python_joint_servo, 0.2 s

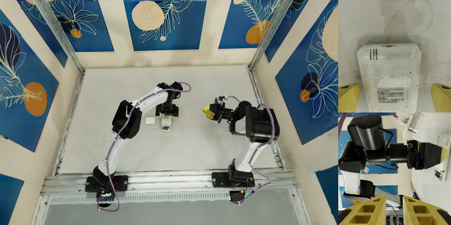R joints -8 106 29 79 -86 93, 318 -187 145, 24 97 0, -2 0 -100, 16. L joints -40 136 116 -67 -1 -34, 360 5 24, 3 -1 -100, -10 -99 1, 71. Camera -176 3 956, 51 -1 -86, -3 -100 -1
right.servo_j([-0.147, 1.854, 0.507, 1.381, -1.497, 1.624])
right.gripper.move(0.016)
left.servo_j([-0.702, 2.379, 2.018, -1.177, -0.013, -0.597])
left.gripper.move(0.071)

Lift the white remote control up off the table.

left.servo_j([-0.693, 2.381, 2.001, -1.160, 0.010, -0.594])
left.gripper.move(0.072)
